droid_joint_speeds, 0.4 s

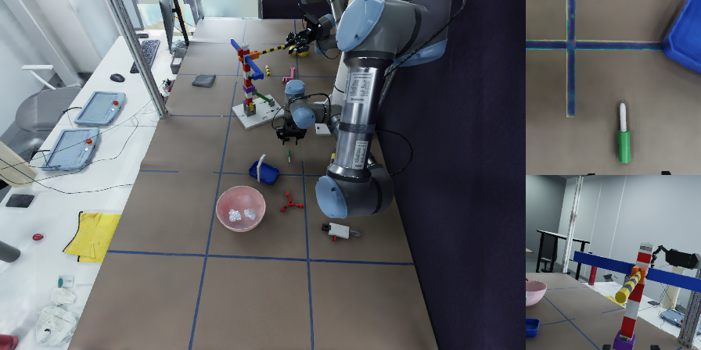R joints -6 -90 116 13 39 -12, 291 -165 310, 71 69 -12, 70 -69 21, 37. L joints -21 -99 -121 -94 -104 -167, 275 262 85, 0 0 -100, 100 4 0, 57. Camera 360 1117 1016, 3 -58 -82, -100 -4 -2

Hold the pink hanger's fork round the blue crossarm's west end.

[0.16, -0.18, 0.03, -0.15, 0.35, 0.01, 0.57, 0.00, 0.00, 0.00, 0.00, 0.00, 0.00, 0.35]
